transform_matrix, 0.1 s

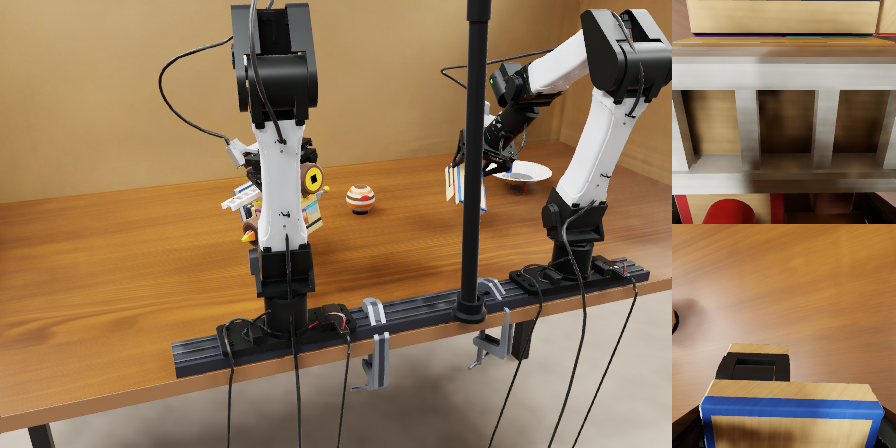R 324 -236 119, 57 22 -79, -16 -92 -37, 64. L 202 185 151, -4 -20 -98, 51 -85 15, 63. Camera -722 420 517, 87 -30 -40, -33 -95 -1
right matrix: 0.808 -0.163 0.566 0.324 -0.339 -0.915 0.219 -0.236 0.482 -0.369 -0.795 0.119; gripper: 0.064
left matrix: 0.859 0.511 -0.039 0.202 0.495 -0.846 -0.198 0.185 -0.134 0.151 -0.979 0.151; gripper: 0.063

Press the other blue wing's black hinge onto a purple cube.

right matrix: 0.825 0.063 0.561 0.325 -0.129 -0.947 0.296 -0.209 0.550 -0.316 -0.773 0.116; gripper: 0.023
left matrix: 0.719 0.692 -0.056 0.200 0.665 -0.709 -0.235 0.189 -0.202 0.132 -0.970 0.147; gripper: 0.023
